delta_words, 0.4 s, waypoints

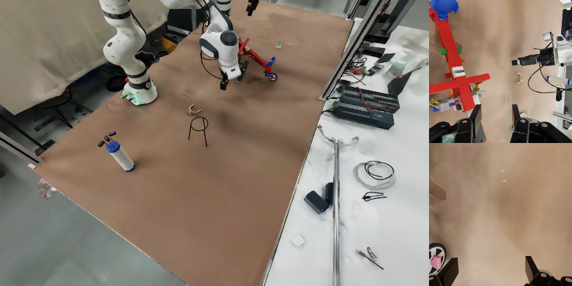R 61 728 921, 3 92 38, -37 36 -85, 87. L 189 488 1234, -34 70 -62, -33 -71 -62, 43. Camera 852, -1 82 57, 100 2 0

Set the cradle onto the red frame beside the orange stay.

R left 100 down 16 near 48 tipnear 14 ccw 35 tipright 6 open 1 L left 1 up 1 away 1 close 1
